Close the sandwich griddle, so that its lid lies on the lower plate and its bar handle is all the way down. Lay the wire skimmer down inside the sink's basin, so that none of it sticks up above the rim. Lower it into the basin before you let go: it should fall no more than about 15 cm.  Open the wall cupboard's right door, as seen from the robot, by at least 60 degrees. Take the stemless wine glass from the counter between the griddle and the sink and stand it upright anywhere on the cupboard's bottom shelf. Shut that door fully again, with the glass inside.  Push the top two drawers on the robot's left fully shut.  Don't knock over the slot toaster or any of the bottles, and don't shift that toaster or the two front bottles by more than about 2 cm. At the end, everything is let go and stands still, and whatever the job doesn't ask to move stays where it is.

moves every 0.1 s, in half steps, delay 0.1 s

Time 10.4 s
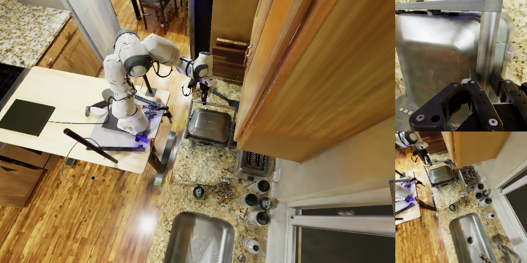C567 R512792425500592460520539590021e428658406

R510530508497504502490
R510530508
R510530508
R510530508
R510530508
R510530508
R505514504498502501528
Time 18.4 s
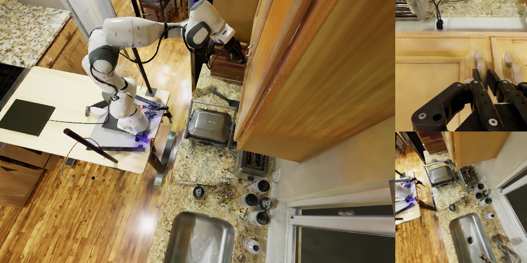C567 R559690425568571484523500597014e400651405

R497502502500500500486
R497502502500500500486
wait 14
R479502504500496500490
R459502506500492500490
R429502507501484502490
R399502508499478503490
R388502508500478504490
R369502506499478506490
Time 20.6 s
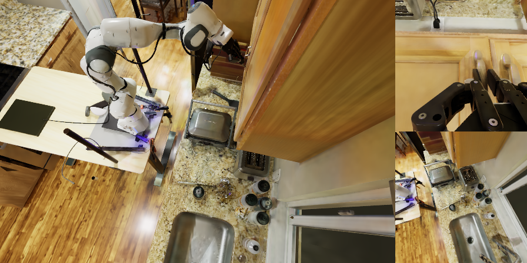C567 R556690425570571488518499598014e396651405

R358502503499476506490
R352502500500474504490
R379502498499480503490
R380500492501478502490
R384500487501478502490
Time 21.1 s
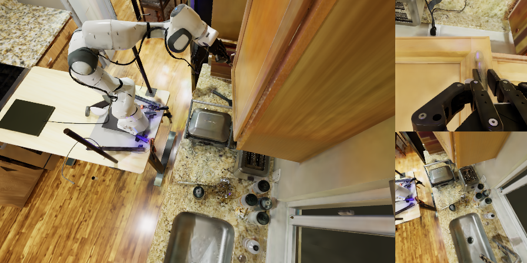C567 R539690426569572495507501600014e379652402

R382500484502474503490
R404500486504478502490
R404500482504478502490
R401500477502476503490
R391500471503474505490
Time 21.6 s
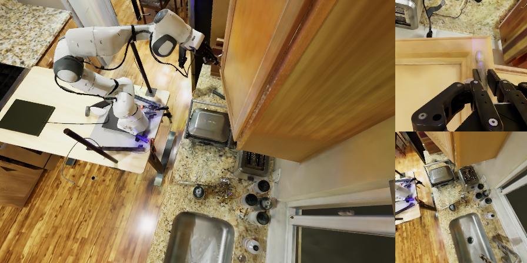C567 R523690423570572503495501600014e362658396

R405498476503478505490
R399498471502478503490
R396498465504476502490
R389498458504474502490
R408498465504478502490
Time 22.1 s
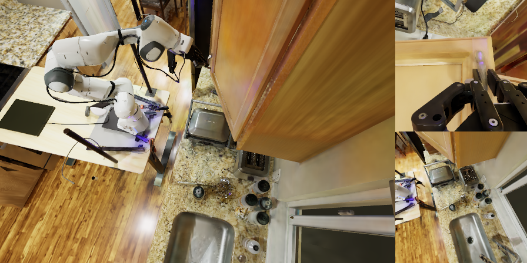C567 R509690419568573510484502599014e350665388

R406498459504476502490
R406498455504476502490
R400498449504472502490
R417498457506476501490
R417496453504476500490
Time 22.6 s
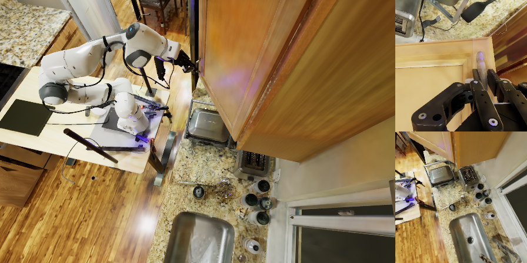C567 R494690412565574517473502596014e339676380

R416496448504474500490
R412496442504472500490
R428496453504476500490
R430496447506476499490
R429496443503474498490
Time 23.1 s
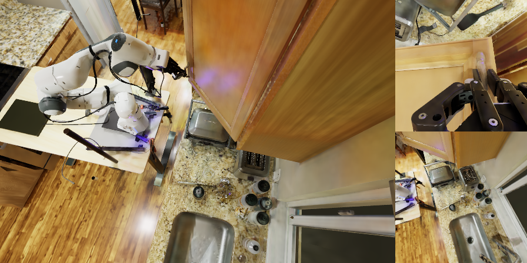C567 R482690404562575524462501593014e331688374

R422496435503472498490
R437496447503478498490
R438496442502476499490
R437494436502474499490
R436494434500474500490
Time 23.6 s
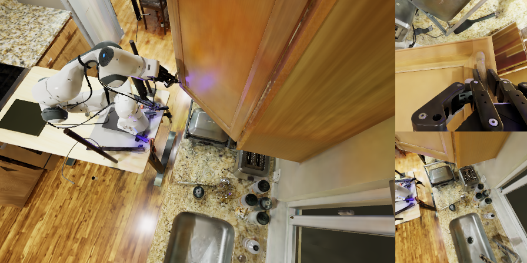C567 R472690395560574531453500588014e326697371

R439494432500474500490e489538486
R445494438500476500490e490528492
R454494444500478500490
R462494453500482500490
R469494461500484500490
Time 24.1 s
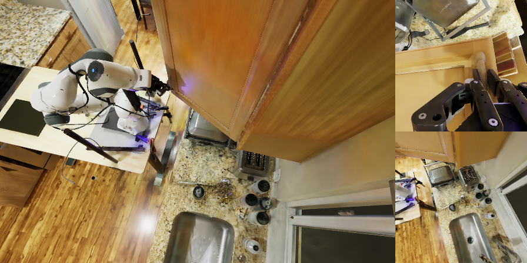C567 R463691384555575537444500583014e324703370

R473494467502484499490e498500504
R476494473502484499490e498496508
R477494474502486499490
R479494478502486499490
R481494481503486498490
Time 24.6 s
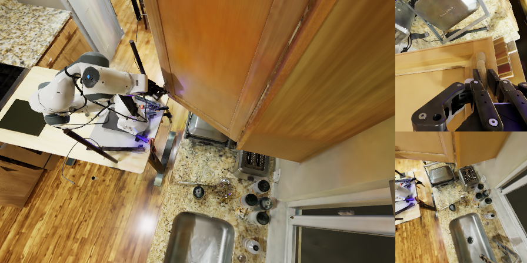C567 R460691380554575538441501581014e324704370

R482494483504486500490
R485494488504486500490e503488508
R489494493504488500490e503488508
R491494496504488500490
R493494500504488500490
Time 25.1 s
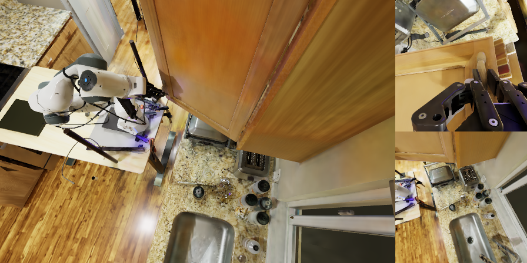C567 R459691377554575539440501580014e323704371

R494494501504488500490
R494494501504488500490
R495494503504488500490
R496494505503490501490
R498494508503494501490
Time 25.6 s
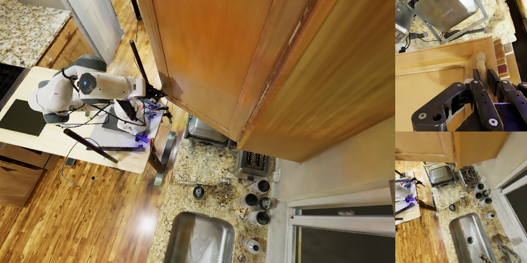C567 R458691376553575541438501579014e323704372

R498494508
R498494508
R497494507
R497494507
R497494507
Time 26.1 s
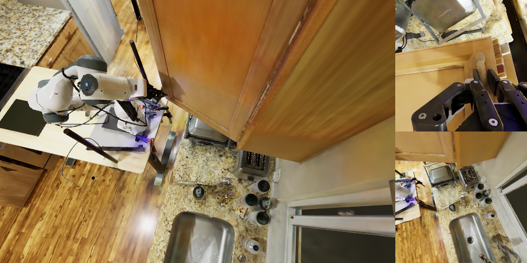C567 R458691376551575542437500577014e324702372

R498496504500500500528
R500500500500500500528
R500500500500500500527
R500510496497502502517
R490496461498506504508
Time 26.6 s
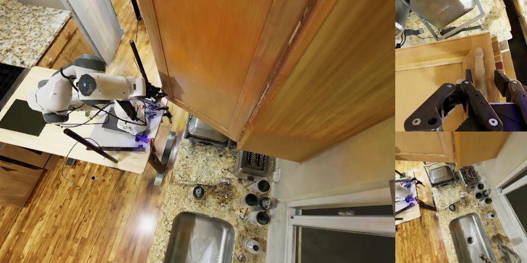C567 R458689377552573544436499577038e324702372

R479476428496510505500
R497498412496514505500e509472511
R525530407495516508500e510466513
R548568411492518510500
R547570431492516510500
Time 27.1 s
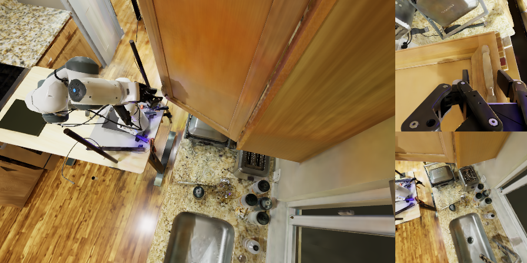C567 R457685368554572544439498579042e325700372

R556578439491518508540
R560584444490520506540
R567596445490522506540
R554586455491518505531
R553590456491518505521
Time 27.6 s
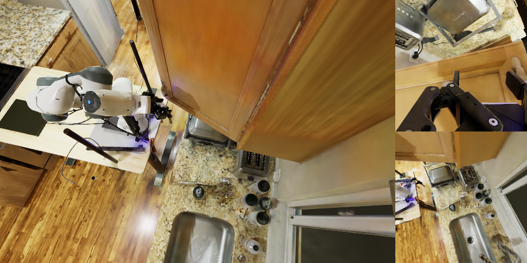C567 R466694360554574540444496583069e327695371

R555592456490518504512
R560600453490518504500
R550588462490516504500
R550592462490516504500
R551592461489516502500
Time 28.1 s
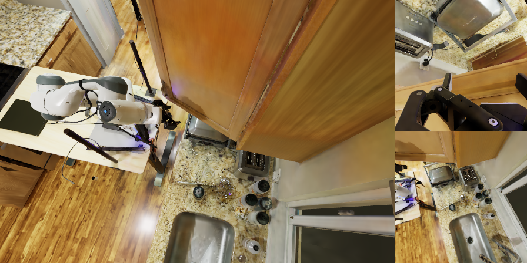C567 R475705354555575536451495587085e330691371

R556600458490516504500
R545588467490514504500
R547590469492512503500
R548590468491514501500
R553598465491514501500
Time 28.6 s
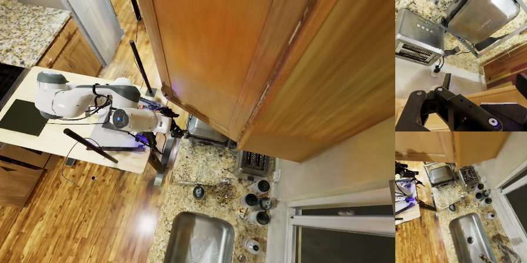C567 R483716348557576531458494591085e335685370

R543584474492512503500
R544586475492512503500
R544588473492512503500
R548598468492514503500
R537584477492512503500
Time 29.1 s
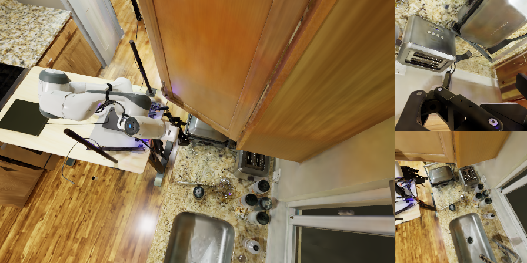C567 R492730341559577526466495594085e342679367

R537588477492512503500e548464487
R536590475492514503500
R539598471492516503500
R530584479492512503500
R530586479492512503500
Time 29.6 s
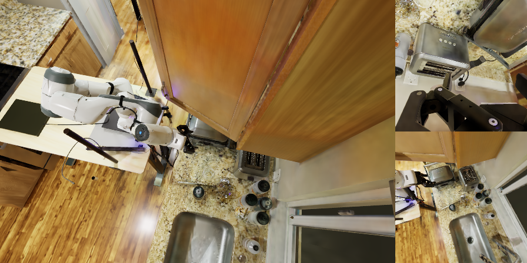C567 R498741336559578521473495596085e350673364

R528590478492514503500
R528600473494516501500
R522584482494514501500
R520586483496514500500
R519588481496516500500
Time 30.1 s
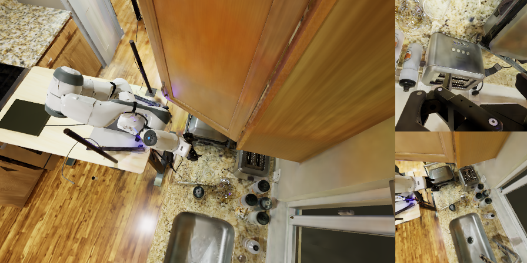C567 R504755328560579513482498598085e363667360

R520598478497518499500
R514582489497514499500
R511582488497514499500
R509586485497516499500
R508596479499518498500
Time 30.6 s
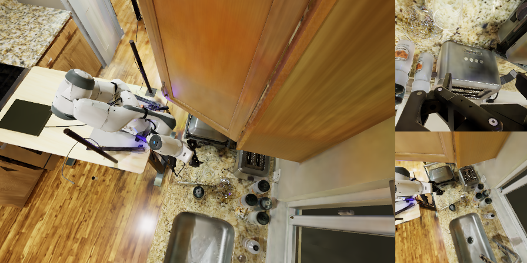C567 R507768323560579507490499600085e374665356

R506578487499514498500
R505578485498514497500
R503580482497514495500
R501588478497514495500
R500574488498510497500
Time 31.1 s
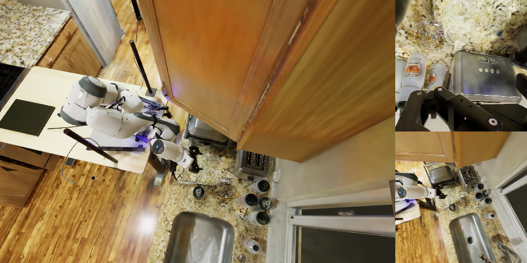C567 R508782316561579500501499600085e385667350

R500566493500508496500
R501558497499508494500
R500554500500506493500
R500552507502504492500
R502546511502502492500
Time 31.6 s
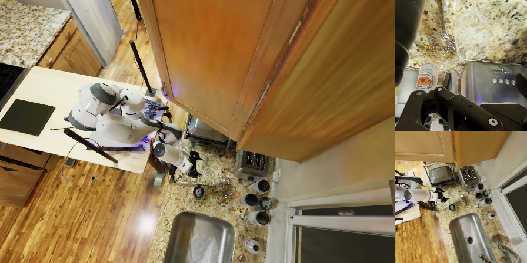C567 R507793311561579493509501600085e393670345

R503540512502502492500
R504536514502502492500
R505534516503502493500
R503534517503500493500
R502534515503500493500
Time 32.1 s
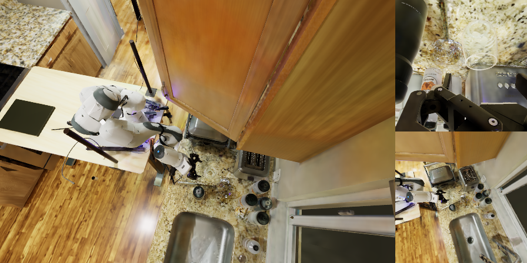C567 R507797309562578492512501599085e395673342

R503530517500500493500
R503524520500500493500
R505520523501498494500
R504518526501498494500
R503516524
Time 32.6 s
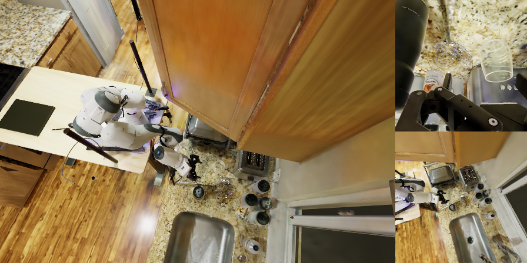C567 R507799308562578491513501599085e396675340

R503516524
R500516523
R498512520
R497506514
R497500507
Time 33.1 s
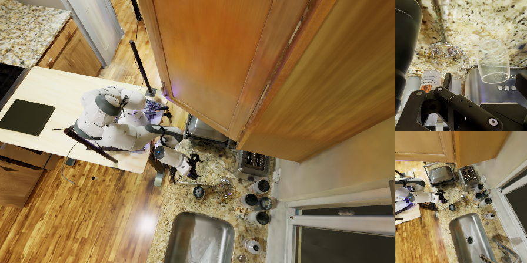C567 R507801310564577492513500599085e396677338

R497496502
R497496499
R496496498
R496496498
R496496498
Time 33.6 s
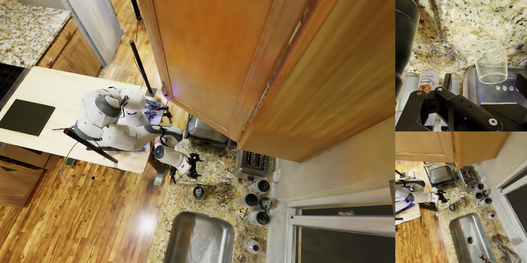C567 R507801311564576493511500599085e396677337

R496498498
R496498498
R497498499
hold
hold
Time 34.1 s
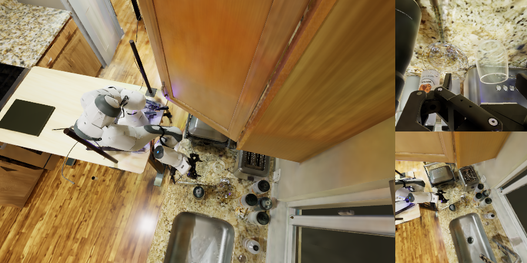C567 R507801311564576492512500599085e396677337

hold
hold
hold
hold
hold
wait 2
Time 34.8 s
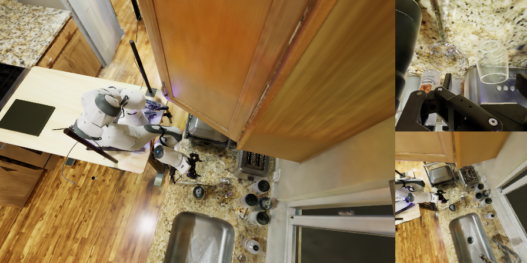C567 R507801311564576492512500599085e396677338

hold
R515508524501492497500
R529516548500484496500
R547528560501480494500
R564538562502480492500
R575550541500486493500
R585558516497490492500
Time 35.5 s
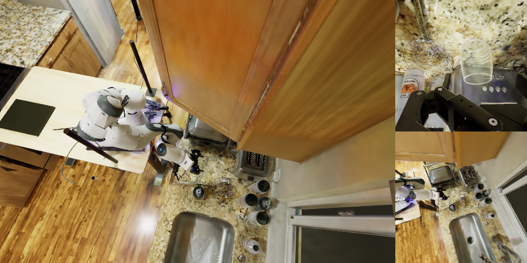C567 R513803321565576499503499600085e401680336

R591562495497494492500
R592564485497498495500
R571554482
R564552482
R557548481
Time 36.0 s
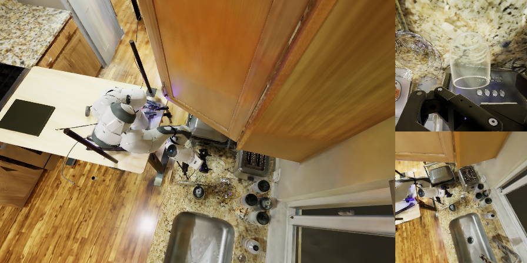C567 R524810323566576501501498600085e411686332

R547542480
R543540483
R539540483
R535538485
R528534485
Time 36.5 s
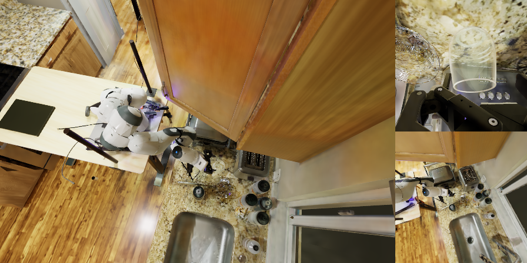C567 R531814323566575501501498600085e417691331

R527532486
R526532484
R527532486
R527534486
R525534487
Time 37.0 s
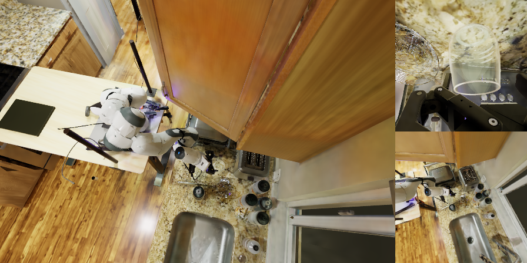C567 R534816322566575501501498600085e420693331

R520530487
R516528488
R513524487
R510524486
R510524486
